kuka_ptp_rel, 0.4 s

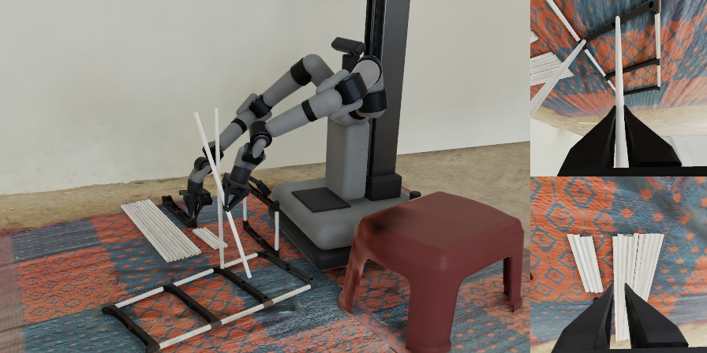R joints -44 29 -60 -73 -24 21 -59, 524 -152 130, 11 4 -99, 98 19 12, 17. L joints -83 46 -91 -84 -60 -33 -26, 494 204 300, 39 -2 -92, 6 100 0, 11. Camera 915 1701 966, -32 -88 -34, -94 34 0

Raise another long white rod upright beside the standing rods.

R: PTP_REL {A1 7.17, A2 -12.46, A3 7.61, A4 20.43, A5 -10.97, A6 -8.50, A7 5.04}
R: GRIP(17.8)
L: PTP_REL {A1 0.00, A2 0.00, A3 0.00, A4 0.00, A5 -0.39, A6 0.00, A7 0.17}
L: GRIP(0.0)
